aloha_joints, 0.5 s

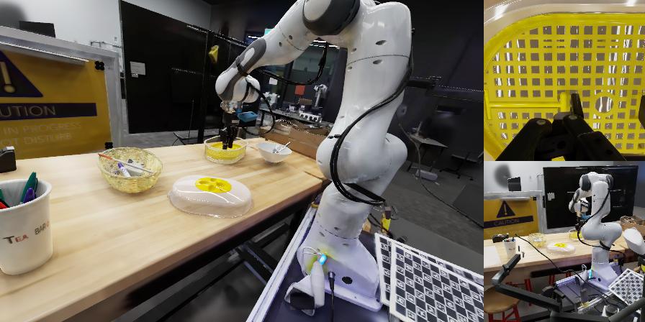R joints -28 13 3 -119 0 132 -32, 520 -251 44, -1 0 -100, -9 100 0, 51. Camera 47 514 334, 42 -83 -36, -85 -50 16
[-0.494, 0.232, 0.048, -2.071, -0.004, 2.298, -0.552, 0.58]

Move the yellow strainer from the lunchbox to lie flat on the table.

[-0.496, 0.259, 0.049, -2.068, -0.004, 2.334, -0.562, 0.59]
